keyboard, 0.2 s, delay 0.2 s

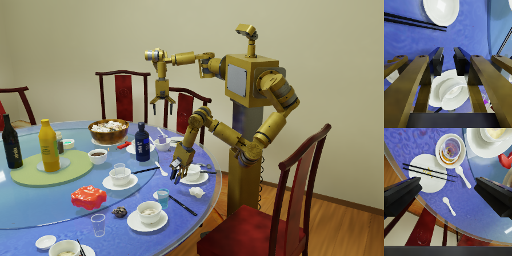R -183 666 2059, 0 100 0, -100 0 -10, 89. L -83 805 1475, -27 91 33, -67 -42 61, 18. Camera 877, 0 34 94, 100 0 0

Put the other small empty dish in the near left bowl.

L> a2 f1 s12 q1 j1 z2
